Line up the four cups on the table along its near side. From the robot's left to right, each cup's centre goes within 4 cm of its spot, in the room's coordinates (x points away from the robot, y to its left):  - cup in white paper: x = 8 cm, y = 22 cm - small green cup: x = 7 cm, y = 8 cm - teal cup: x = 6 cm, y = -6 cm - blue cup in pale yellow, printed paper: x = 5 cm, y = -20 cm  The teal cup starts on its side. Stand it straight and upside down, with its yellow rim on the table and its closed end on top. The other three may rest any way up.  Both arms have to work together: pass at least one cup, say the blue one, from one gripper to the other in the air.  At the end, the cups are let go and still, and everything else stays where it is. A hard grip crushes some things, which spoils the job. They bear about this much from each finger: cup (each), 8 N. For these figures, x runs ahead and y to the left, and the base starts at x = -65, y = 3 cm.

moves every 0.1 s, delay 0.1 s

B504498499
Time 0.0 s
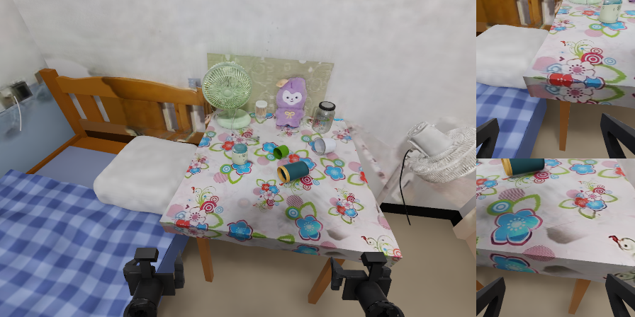C542 R577658322504538592600500496089e566645163 L452651326501532595600502499089e456645166 E500542

R497499501 L498498500 B509497500
R497499501 L498498500 B514495500
B517494500
B519493500
B519493500
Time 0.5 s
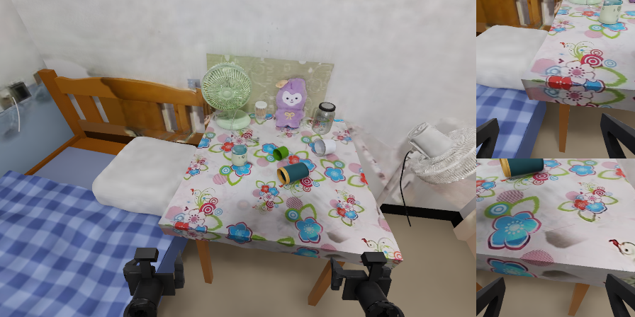C541 R576659323501538592600500499089e569646164 L450652324498532595600502501089e459646165 E500542

B519492500
B519492500
B519492500
B519492499
B519493500
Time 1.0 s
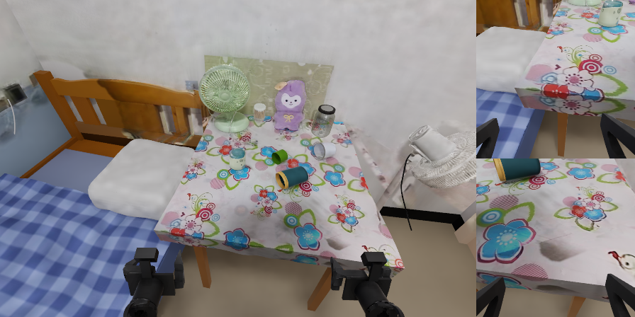C542 R580661324501538592600500499089e573649165 L454655325498532595600502501089e463649165 E500542

B519493500
B519493500
B519492500
B519492500
B519492500
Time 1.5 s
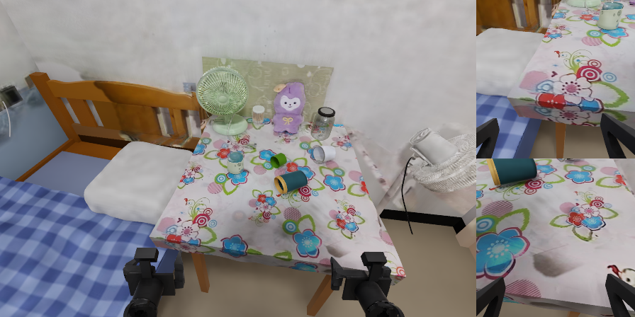C542 R577658327500538592600500500089e572645168 L452651327497532595600502502089e461645167 E500542

B519492500
B519493500
B519493500
B519493500
B519492500
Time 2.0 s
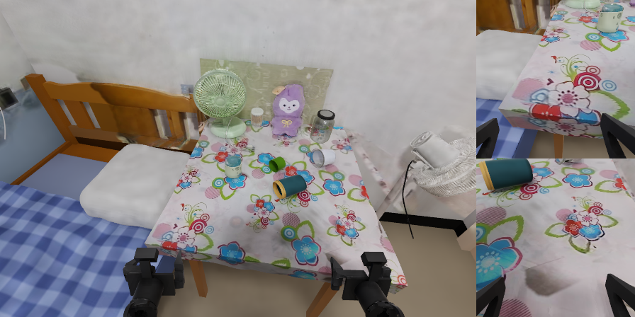C542 R577660326502538592600500498089e569648167 L452653328499532595600502500089e458647168 E500542

B519492500
B519492500
B519492500
B519493500
B519493500
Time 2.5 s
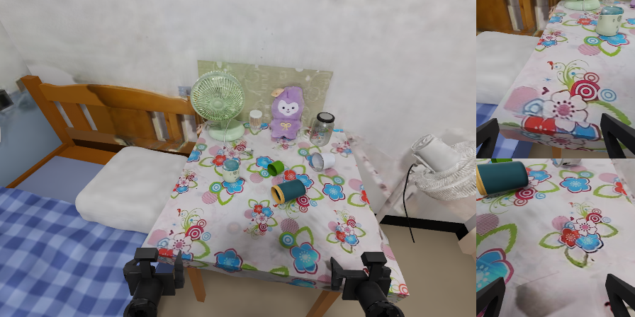C541 R577657329501538592600500499089e570644170 L451650330498532595600502501089e460644170 E500542

B519493500
B519492500
B519492500
B519492500
B519492500
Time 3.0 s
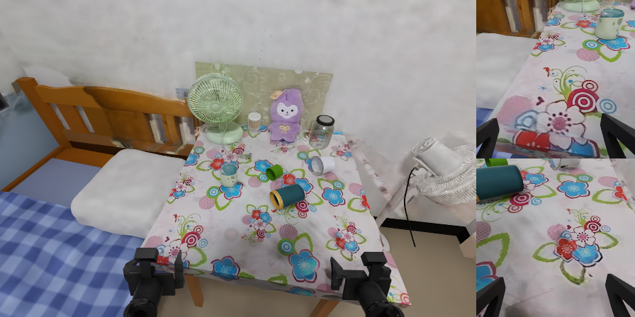C541 R578657326501538592600500499089e571644167 L452650326498532595600502502089e461644167 E500542

B519493500
B519493500
B519493500
B519492500
B519492500
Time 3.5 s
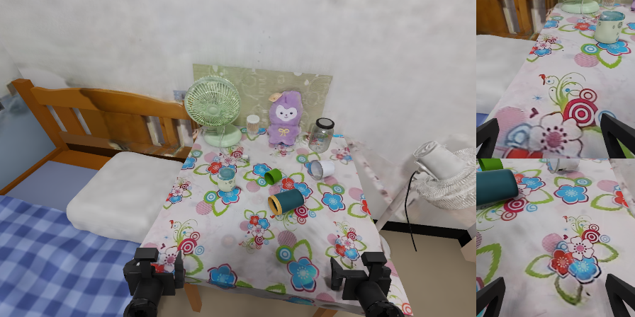C541 R576656326502538592600500498089e569643168 L450649328499532595600502501089e458643168 E500542

B519492500
B519492500
B519492500
B519493500
B519493500
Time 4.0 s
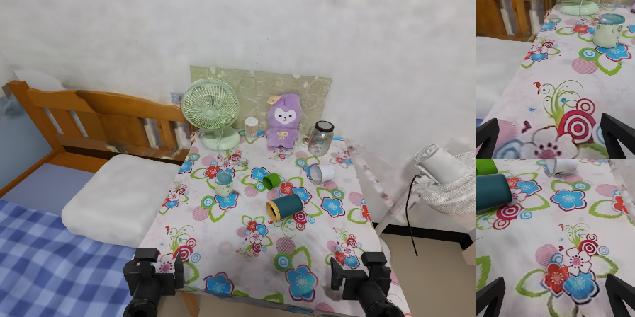C541 R577658325501538592600500499089e571645167 L451651326498532595600502502089e460645166 E500542

B519493500
B519492500
B519492500
B519492500
B519492500
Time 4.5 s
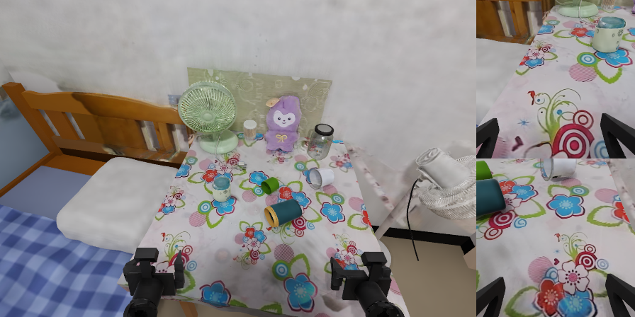C542 R572658327501538592600500499089e567645168 L447651327498532595600502502089e456645168 E500542

B519493500
B519493500
B519493500
B519492500
B519492500
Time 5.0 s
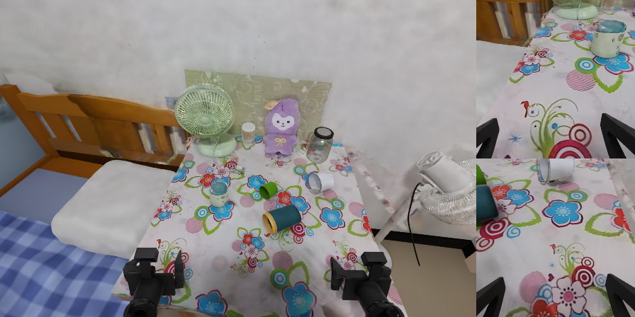C541 R574658326501538592600500499089e568645168 L449651327498532595600502501089e457645168 E500542

B519492500
B519492500
B519493499
B519493500
B519493500
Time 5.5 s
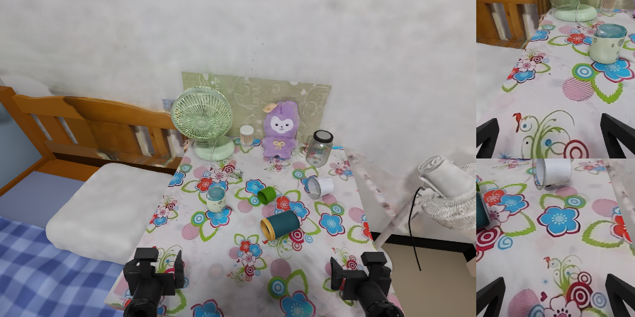C542 R575659326500538592600500500089e571646167 L450652325497532595600502503089e461646165 E500542

B519492500
B519492500
B519492500
B519492500
B519493500
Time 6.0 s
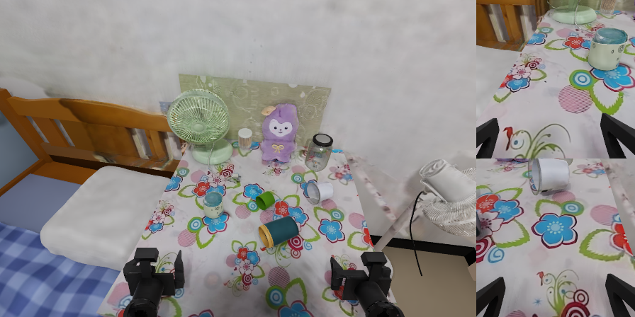C540 R578654328502538592600500498089e571642170 L453647330499532595600502501089e460641170 E500542

B519493500
B519493500
B514494500
B509495500
B505497500
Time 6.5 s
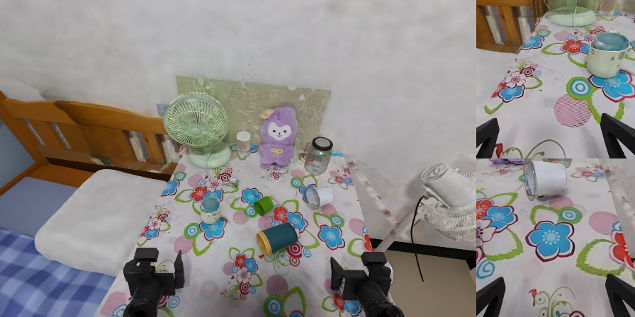C542 R577657326501538592600500499089e571644167 L452650327498532595600502502089e460644167 E500542

hold
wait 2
R497499503502495500500 L510496507499505501487
R494498505503490499500 L520491514499510503487
R491497509506483497500 L536483527499518505494
R489496513508477497500 L546478536498523507500
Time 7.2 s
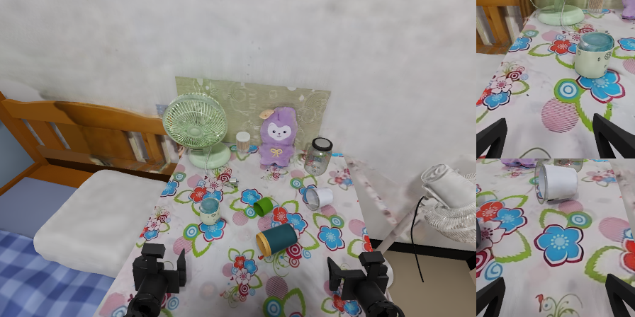C542 R577659323492535593600500509089e579646165 L461651326507534594600503491075e458647169 E500542

R488496515507474495500 L552480543496527508500
R488496515506473494500 L553485546494528508500e447510584
R489494515505474493500 L559492549491530509500e450505598
R494496511503482495500 L544495537493522507500e464501576
R494496512503482494500 L553496543490525508500e464496594
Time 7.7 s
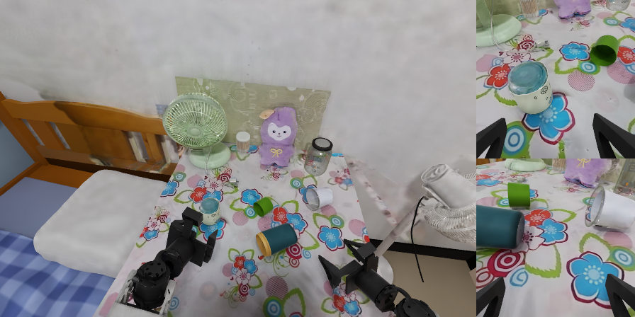C542 R570657329455528585587491549089e604645175 L483646341537542583589509456075e441652193 E500542

R488496513503477493500 L560502549487528508500e467489610
R486496514502472491500 L569508555484531509500e473481626
R493491519502474490500 L570515556482531509500e480476628
R495490519502477490500 L571521557481531509500e487470630
R497492514502485493500 L556518549484525508500e490472610
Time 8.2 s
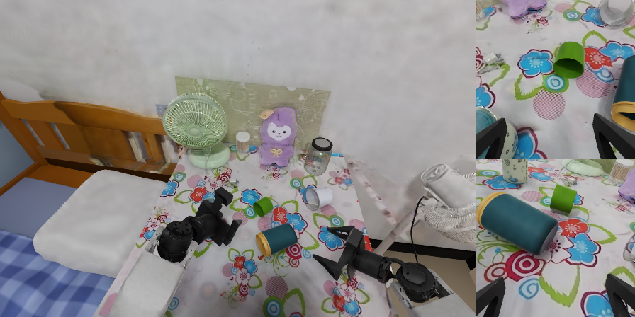C542 R563656334427534559557481580089e623642194 L501648351554553565574507433075e434651219 E500542

R495495511500486493500 L548517545485522508500e493472599
R495499507499488495500 L534512537488517507500e494475579
R495497509499486493500 L528510533490514506500e497476569
R500493512501489494500 L517506526493510505500e498481550
R498493512500487492500 L507501518497505503500e498487531
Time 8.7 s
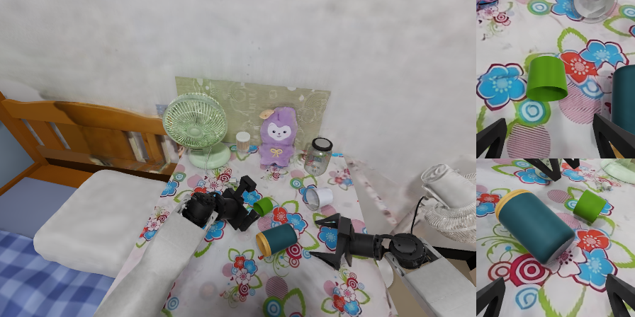C542 R558655337418543538532479592089e631638211 L516654361562565544558500419075e433645242 E500542

R497495510499489493500 L498496511
R495496509498488493500 L497499502
R497495510499489494500 L497503500
R498493512499488492500 L499502499
R497494511499489493500 L499502499
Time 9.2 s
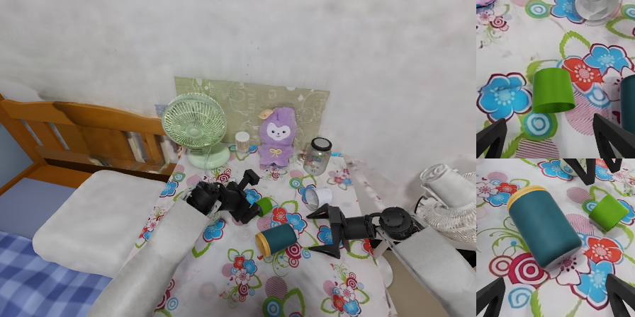C542 R555655340417553518509480598089e634634227 L517653365562566542556501417075e432642249 E500542

R496494512498488492500
R496494510498489493500
R494493512498488492500
R495493510498490493500
R492492513496486490500
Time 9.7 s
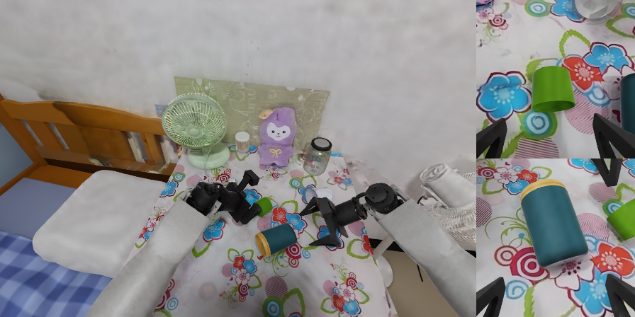C542 R553654342424565498485487598089e633629243 L516654365562566542556501417075e432642249 E500542

R491493512495484488500
R490494514494483487500e489476553
R490489515497487491500e494475545 Le495497503
R495490513498490492500e498475537 Le495497503
R499491510499494495500e500483523
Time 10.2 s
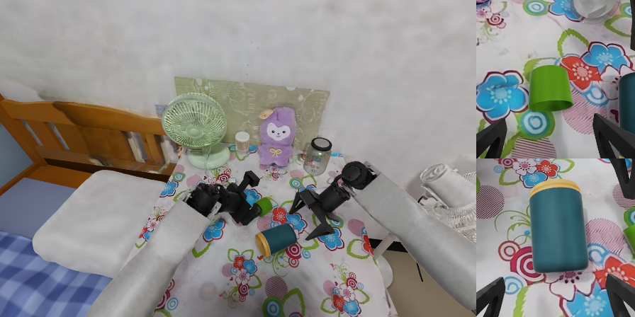C542 R548654345438575476463499593089e629623259 L517655363562567541556499417075e432642249 E500542

R502492508 L499496504
R503497503 L501497502
R502501500
hold
hold
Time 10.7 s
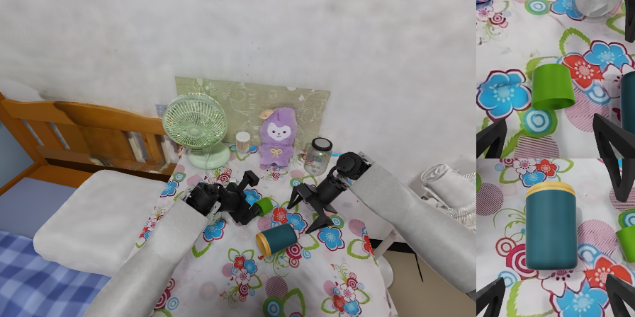C542 R548652347441576474460500592089e629619265 L516654364562567542556500417075e431642249 E500542

hold
R496511496 L509508504499497501500
R491522492 L517516507499494501500
R482533487 L526524511499495500500
R475537485e496507495 L535527511
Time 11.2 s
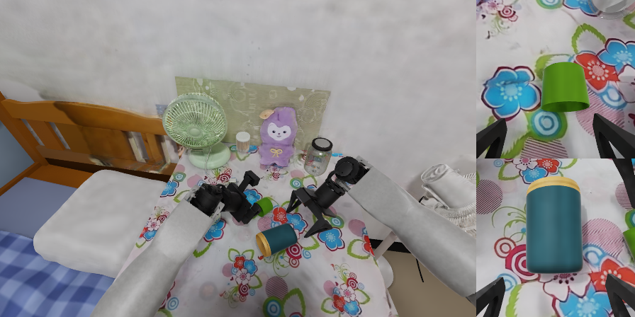C542 R547657346441577474460500592089e629620264 L518658368557568546561502421075e435643250 E500542

R476527489e497502500 L526523510
R485515494 L515513511
R495500505502501501487 L507501508501499499485
R498498504502501501487 L501498505501499500485
R499498503501501500494 L500500501500500500491
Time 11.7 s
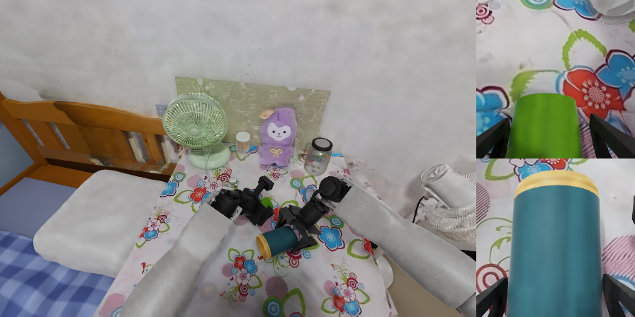C542 R539668340441576473459501591078e627623262 L528667371558568545561500421064e445644252 E500542

R499498502
R499498502
R499499502
R499499501500500500493 L500500500500500500494
R499499501500500500493 L500500499500500500494
hold
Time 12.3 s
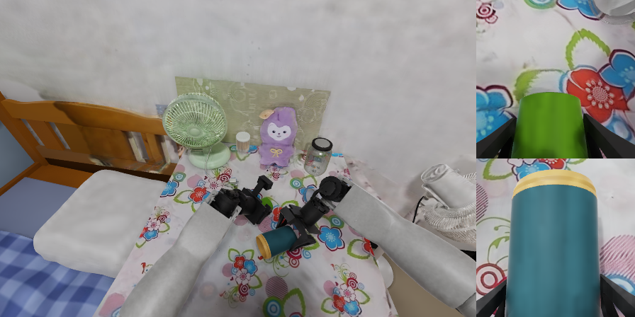C542 R539668341441576473459501591071e627623262 L527667371558568545562500421056e445644252 E500542

hold
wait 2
R500489500 L500489500
R500478500 L500478500
R500470501 L501470500
R502468502e513484507 L500466503
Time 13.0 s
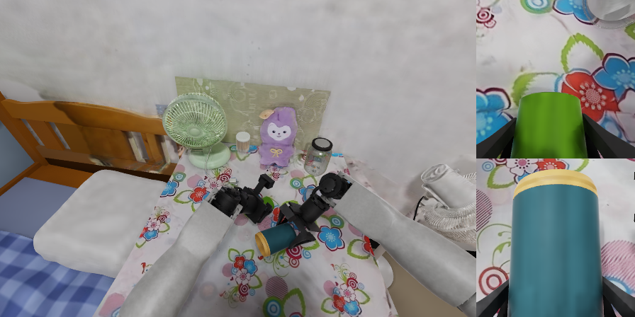C542 R538663341441576473460501591069e627622263 L528663370558568544561499421054e445644253 E500542

R502481501e511487505 L498478503
R504492502 L499491502
R502501500
R500503498 L499502499
R499503498
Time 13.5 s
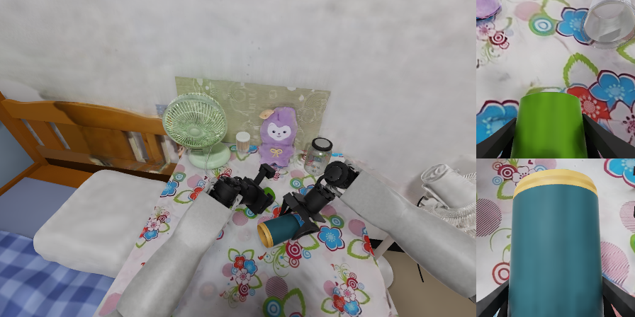C542 R540655342441577474460500591069e630617265 L528654372558567546561501421054e444643255 E500542

R499502499
hold
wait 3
R499498501500503505500 L488494497500501500500
R498496501499506509500 L477487495500502500500
R498496500498510515500 L457478490501504501500
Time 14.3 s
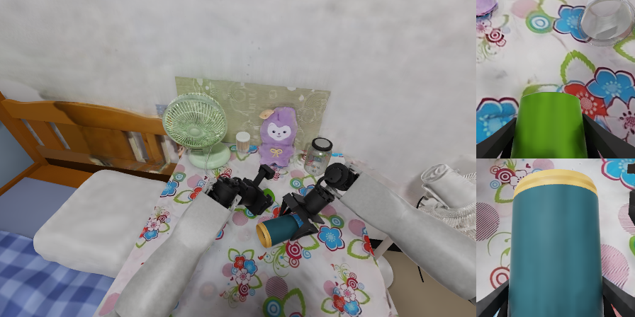C542 R538655342437574476463499593069e631619263 L527654370560567544560499420054e441642254 E500542

R498495500497512519500 L442470488501504501500
R499496499496514522500 L436473474501506501500
R498498497494515522500 L435481462501507502500
R497498497492515522500 L445494444501509501500e431482455
R495496497491515522500 L450503431500510501500e432480444
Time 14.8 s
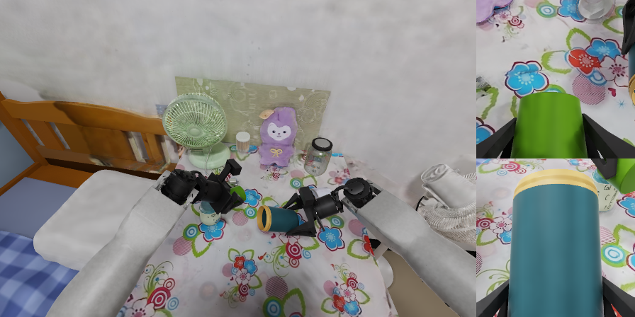C542 R537650345411545492489496599069e631627251 L502642361563567539553500415054e418636248 E500542

R492494498490515521500 L460513421500511501500e438480435
R491494497489515521500 L467521414499511501500e443479428
R491493498487514521500 L481529417499510501500e456482431
R492493499486514520500 L493534419499509501500e467485435
R492492499484514519500 L501538432499507500500e478490445
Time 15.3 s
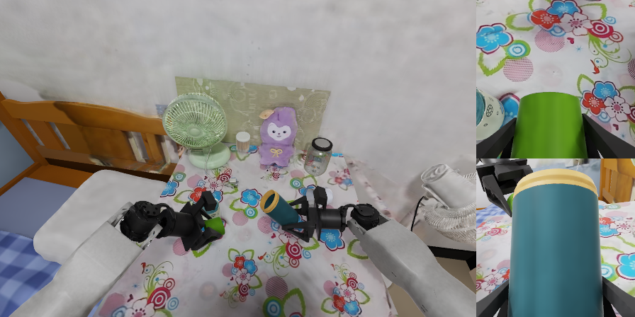C542 R536645347402510514516515598069e626637236 L489647335567567532542500409054e398630227 E500542

R492490499483513519500 L504540444499505500500e486493454
R491491499481511518500 L503540464499503500500e495498469
R491490499480510518500 L502537483
R491488500479508517500 L499524499
R491488500478507516500 L498515505
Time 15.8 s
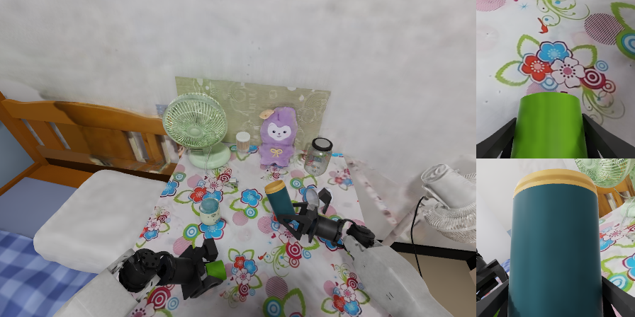C542 R534640348408488537526553581069e614646224 L490665316569568526536498407054e393629211 E500542

R491488501477505514500 L502507502
R492485501476503515500 L503502501
R492484501476500514500
R491484501477498513500
R491485501480496511500
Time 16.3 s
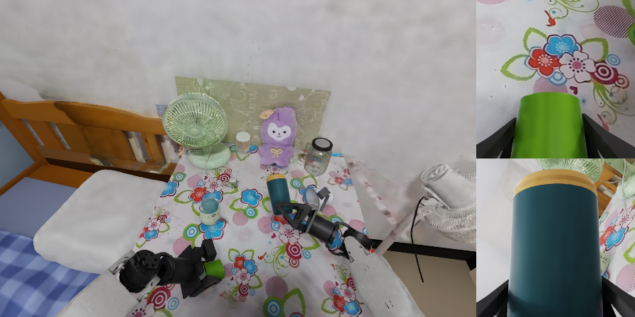C542 R531635350414487549514587547069e601651218 L490667317569568527537500407054e394629211 E500542

R493485502484495510500e497500508
R495488502489496507500e514495510
R501492503494498502500
R505495504
R501496501e508497503
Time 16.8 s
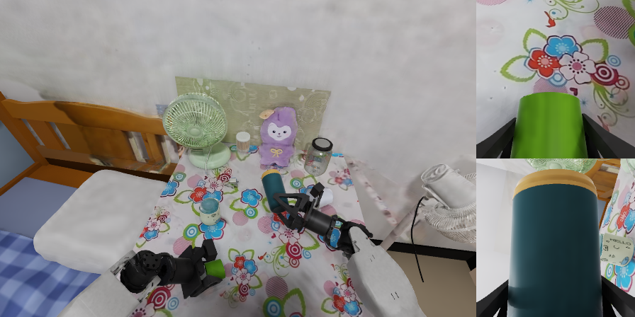C542 R529631351413489548502597525069e599652220 L490667317569567527537500407054e394629211 E500542

R499496500e508498502
R501498500
R504497502
R502496501
R500498501
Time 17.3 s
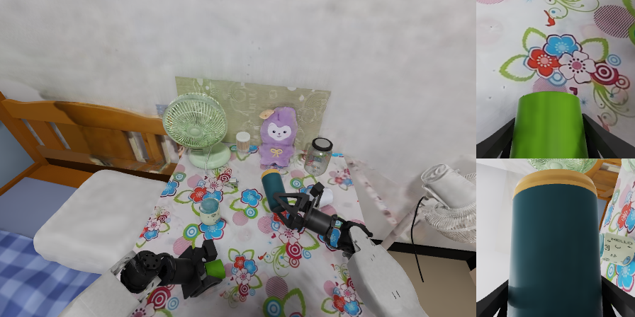C542 R528631351412488547501597525069e600651220 L490667317569568527537500407054e394629211 E500542

hold
hold
hold
hold
hold
L499499500500500500519
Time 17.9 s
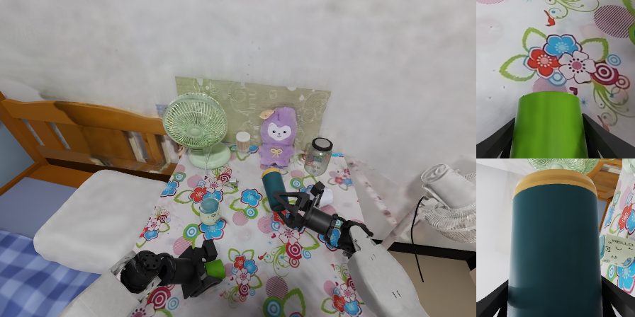C542 R529631351413488547501597526069e600651221 L490667317569568527537500407054e394629211 E500542

L498499499500500500519
L490491496500500500512
L482484492
L478474493504500503518
L478469494508500506518
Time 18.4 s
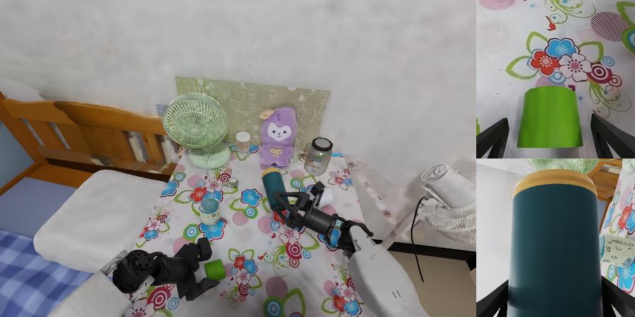C542 R529631351413488547501597526069e600651221 L487662316569567528537501407075e392627209 E500542

L493465502516500509511
L505467509522499512500
L515470515525500513500
L520470518527501512500
L519473523529502511500
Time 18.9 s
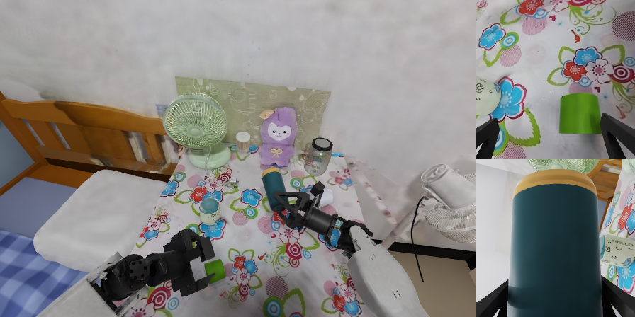C542 R529631351413488547501597526069e600651221 L486647320556564552534539415089e386622209 E500542

L519478523529502510500
L519485522528504509500
L520487522527505509500
L518490525527506508500
L519489526528507507500
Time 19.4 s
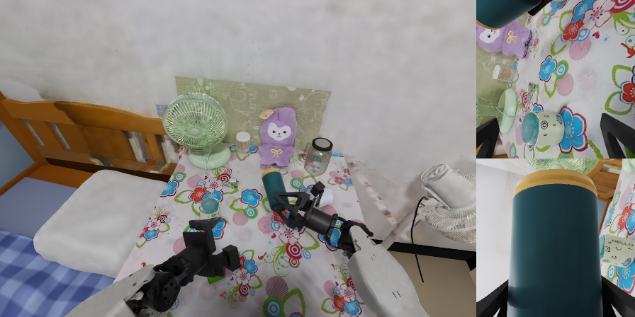C542 R529631351413488547501597526069e600651221 L496639331550540577519581445089e389625214 E500542

L520492526528510507500
L521494526527511507500
L520494528526513506500
L521492528525515505500
L521490529524517504500
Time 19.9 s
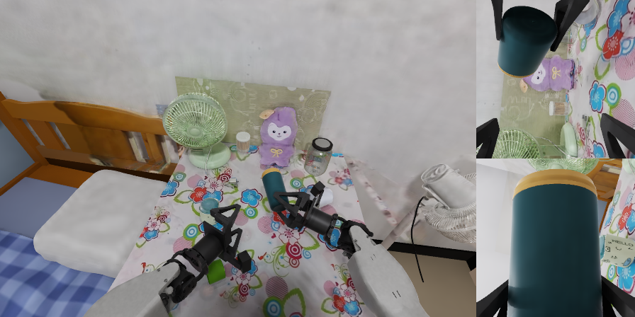C542 R529631351413488547501597526069e600651221 L507637342564507576502599489089e395629224 E500542

L521487530523518504500
L519485529518517503500
L517483527515516502500e517500538
L512485520511512501500
L509490514507508501500
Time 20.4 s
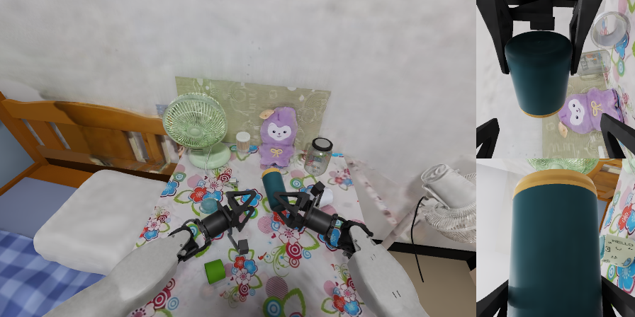C542 R529631351413488547501597526069e600651221 L517632353585489552499598522089e401629240 E500542

L504495507503504501500
L502499502
hold
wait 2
L509498505
L519496510500502500500
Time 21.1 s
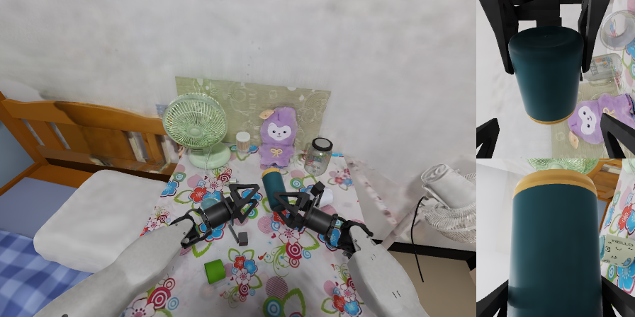C542 R529631351413488547501597526069e600651221 L519630356587488547500597526089e404629245 E500542

L530493515501503500500
L535489518
L527489514
L519492509
L508497504500501500489
